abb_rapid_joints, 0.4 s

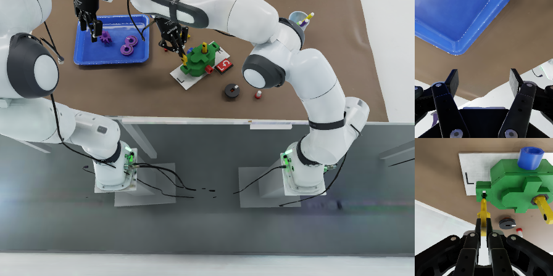R joints 52 48 2 -48 4 67 13, 347 111 147, -36 -34 -87, 67 -74 1, 10. L joints -19 -16 9 -130 19 96 37, 392 462 192, -28 31 -91, -74 -67 0, 68. Camera -281 14 1001, 31 -1 -95, 1 -100 1
T_ROB_R: MoveAbsJ [51.6,47.9,2.0,-47.8,4.2,67.1,13.2], vmax, fine, tool0;
T_ROB_R: g_MoveTo 10.0;
T_ROB_L: MoveAbsJ [-18.6,-15.7,9.2,-129.6,18.9,96.3,36.7], vmax, fine, tool0;
T_ROB_L: g_MoveTo 67.8;

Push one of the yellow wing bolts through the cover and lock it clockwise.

T_ROB_R: MoveAbsJ [51.5,46.6,2.0,-51.5,4.1,69.3,12.8], vmax, fine, tool0;
T_ROB_R: g_MoveTo 0.0;
T_ROB_L: g_MoveTo 67.5;
